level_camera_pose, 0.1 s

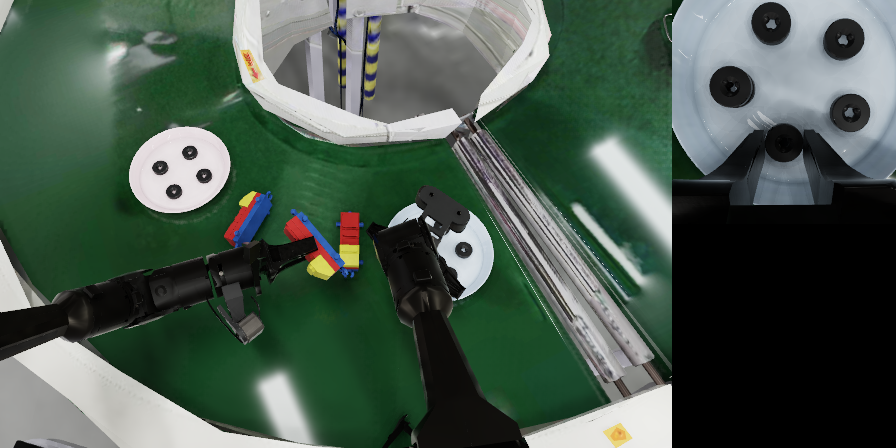R 123 730 270, 21 94 26, 77 0 -64, 27. L -43 620 254, 93 14 35, 20 -97 -14, 31. Camera 748, -1 90 43, 100 1 0
R531683318521594526577500436027 L489655314593514535520403486031

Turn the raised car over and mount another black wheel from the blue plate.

R530676317520594526577501436000 L489655314593514535520403486000
